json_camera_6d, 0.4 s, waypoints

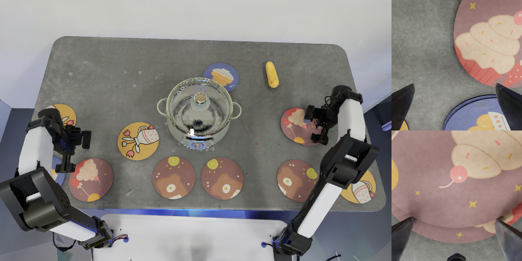R 493 5 1024, 4 42 90, 44 -82 36, 88. L -436 89 915, -8 41 91, 5 91 -40, 88. Camera 944, 3 -39 -92
{"right": {"position": [0.493, 0.005, 1.024], "rotation": [-0.895, -0.387, 0.224, 0.445, -0.819, 0.363], "gripper": 0.088}, "left": {"position": [-0.436, 0.089, 0.915], "rotation": [0.995, -0.013, 0.099, 0.052, 0.913, -0.404], "gripper": 0.088}}

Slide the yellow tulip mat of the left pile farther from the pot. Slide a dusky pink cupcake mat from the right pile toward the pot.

{"right": {"position": [0.493, 0.005, 1.024], "rotation": [-0.895, -0.387, 0.223, 0.444, -0.819, 0.363], "gripper": 0.088}, "left": {"position": [-0.423, 0.121, 0.899], "rotation": [0.994, 0.103, 0.042, -0.078, 0.916, -0.393], "gripper": 0.088}}
